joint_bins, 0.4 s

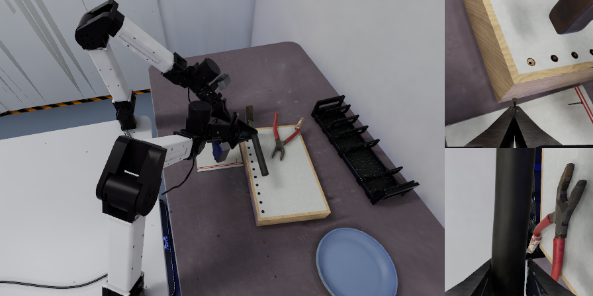R joints 57 122 75 25 61 112, 407 48 136, 97 -10 -20, -19 9 -98, 21. L joints -8 87 40 4 29 -2, 363 168 77, 55 -56 -61, -43 -82 37, 0. Camera 209 -374 719, 13 55 -82, 97 -23 0

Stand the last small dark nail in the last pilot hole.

128 128 128 128 128 128 0 136 147 126 164 159 175 0
